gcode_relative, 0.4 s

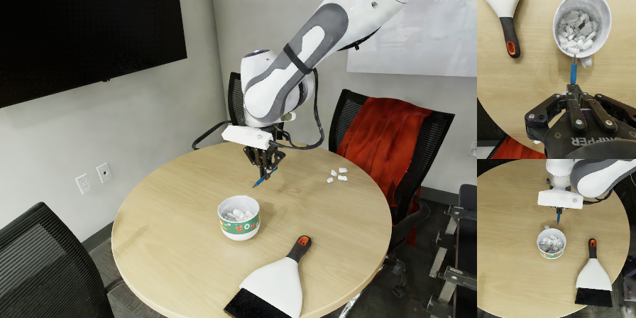R 672 -8 144, -1 0 -100, 100 -5 -1, 10. Camera 311 581 587, 53 -69 -48, -82 -57 -10

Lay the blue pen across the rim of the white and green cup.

G91 G1 X9.4 Y47.2 Z-0.2 A0.0 B0.0 C0.0 S0.0
